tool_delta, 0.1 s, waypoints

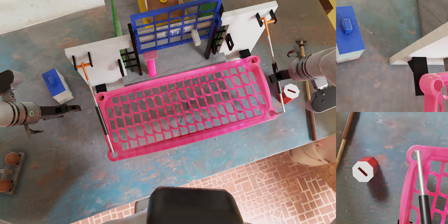R 325 719 332, -1 94 33, -92 12 -38, 13. L -308 766 232, 31 90 30, 91 -37 18, 63. Camera 992, 0 96 29, 100 0 0

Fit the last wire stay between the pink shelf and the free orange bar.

R500502501499500500487 L559448539529515488501
